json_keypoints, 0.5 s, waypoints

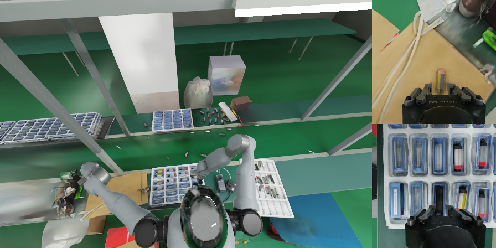R 334 -65 37, 1 10 -100, 100 0 1, 21. L 341 758 46, -23 19 -96, 63 77 0, 31. Camera -65 42 1298, 64 -4 -77, -9 -100 -3
{"right": {"points": [332.9, -76.2, 156.7, 313.1, -64.6, 37.2, 354.3, -64.8, 37.4]}, "left": {"points": [368.4, 735.5, 160.5, 357.2, 777.6, 45.8, 324.6, 737.8, 45.9]}}

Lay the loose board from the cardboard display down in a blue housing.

{"right": {"points": [332.5, -76.0, 164.4, 312.8, -64.4, 44.9, 353.8, -64.5, 45.1]}, "left": {"points": [368.2, 735.7, 160.6, 357.5, 778.3, 45.8, 324.0, 737.3, 45.9]}}
